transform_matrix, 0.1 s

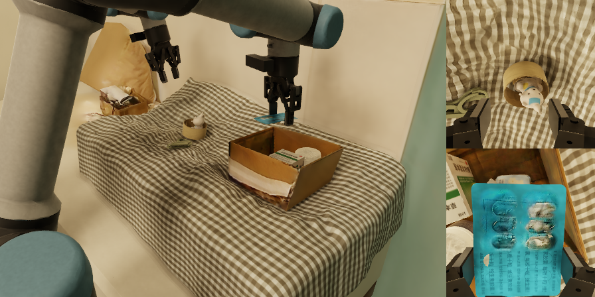R 638 -82 330, -3 -7 -100, 34 94 -8, 67. L 611 361 341, 5 -30 -95, 98 21 -1, 48. Camera -44 -591 699, 60 64 -48, 73 -69 0
right matrix: -0.942 0.335 -0.031 0.638 0.337 0.939 -0.075 -0.082 0.004 -0.081 -0.997 0.330; gripper: 0.067
left matrix: -0.201 0.978 0.055 0.611 0.930 0.208 -0.303 0.361 -0.308 -0.010 -0.951 0.341; gripper: 0.048

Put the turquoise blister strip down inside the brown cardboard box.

right matrix: -0.942 0.335 -0.032 0.638 0.336 0.939 -0.075 -0.082 0.005 -0.081 -0.997 0.321; gripper: 0.027
left matrix: -0.200 0.978 0.057 0.611 0.930 0.208 -0.303 0.361 -0.308 -0.008 -0.951 0.341
